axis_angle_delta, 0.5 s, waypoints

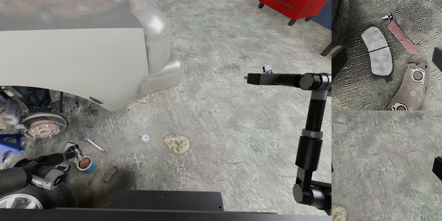R 718 -419 655, 76 0 -65, 1 -100 1, 82. L 469 704 126, -2 66 -75, 100 3 0, 71. Base. Camera 149 -2 1175, 58 1 -81, 2 -100 0

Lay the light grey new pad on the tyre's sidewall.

right position: 0.0 0.0 0.0; rotation: -0.13 -0.29 -0.95 0.3
left position: -0.4 0.5 -2.3; rotation: 0.32 0.01 0.95 6.9; gripper: 7.1
base: 0.0 0.0 0.0
